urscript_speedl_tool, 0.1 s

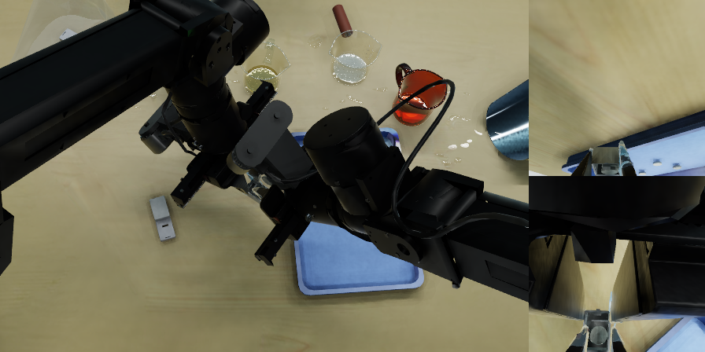R 28 650 267, -56 73 39, 57 0 82, 14. L 9 662 277, 33 91 -24, 57 1 82, 18. Camera 711, 4 92 40, 100 -4 0

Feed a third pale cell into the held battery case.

speedl(in_tool([-0.018, -0.001, -0.079, 0.00, 0.00, 0.00]), a=5) # right
rq_move(215) # right
speedl(in_tool([0.000, 0.000, 0.000, 0.00, 0.00, 0.00]), a=5) # left
rq_move(247) # left
